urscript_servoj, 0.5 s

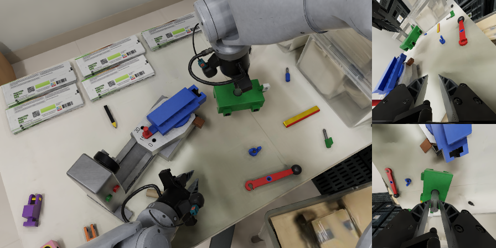R joints 32 -65 -70 -81 55 30 55, 451 -301 158, -6 -25 -97, 99 -17 -2, 18. L joints 38 -52 15 -114 -17 27 15, 321 -101 59, 47 -70 -54, -80 -8 -60, 22. Camera 117 23 809, 41 -21 -89, -47 -89 0
servoj([0.5660, -1.1329, -1.2192, -1.4135, 0.9634, 0.5282, 0.9528]) # right
rq_move(200) # right
servoj([0.6571, -0.9010, 0.2671, -1.9857, -0.3048, 0.4746, 0.2637]) # left
rq_move(186) # left

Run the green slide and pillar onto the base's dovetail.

servoj([0.6107, -1.2139, -1.2106, -1.3059, 0.7958, 0.1918, 1.0515]) # right
rq_move(255) # right
rq_move(184) # left
